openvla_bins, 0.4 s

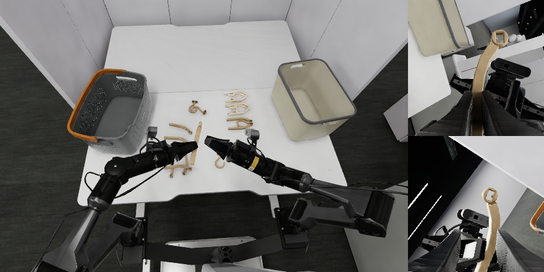R 17 14 671, -90 -43 -8, -4 -10 99, 34. L -35 30 681, 90 -29 33, 28 -20 -94, 10. Camera 993, 0 -48 -88

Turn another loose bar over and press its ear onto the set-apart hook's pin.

128 128 128 128 128 128 84 128 129 125 131 131 126 0
